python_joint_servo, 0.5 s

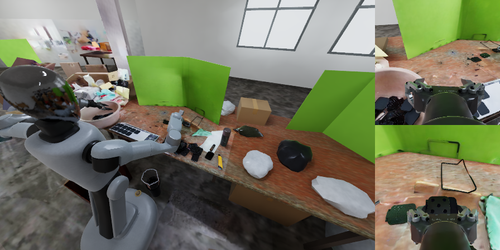R joints 7 61 -43 52 96 -31 35, 800 -269 41, 66 -10 -75, -15 -99 0, 86. L joints 102 -9 -75 -100 -72 34 24, 534 430 247, 74 -35 -57, -41 -91 3, 101. Camera -187 -651 904, 72 27 -63, 36 -93 1
right.servo_j([0.124, 1.070, -0.747, 0.911, 1.674, -0.542, 0.604])
right.gripper.move(0.086)
left.servo_j([1.783, -0.154, -1.302, -1.747, -1.255, 0.588, 0.418])
left.gripper.move(0.101)

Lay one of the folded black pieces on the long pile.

right.servo_j([0.120, 0.976, -0.737, 1.056, 1.713, -0.555, 0.662])
right.gripper.move(0.065)
